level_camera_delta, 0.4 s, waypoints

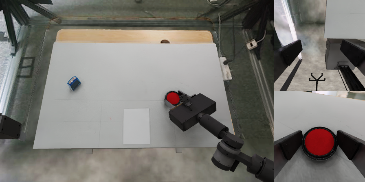R 189 766 305, -43 59 69, 85 1 52, 67. L -386 646 114, 2 100 -1, 100 -2 4, 86. Camera 784, 4 92 40, 100 -4 0

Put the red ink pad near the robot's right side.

R499502500500500501459 L500500500
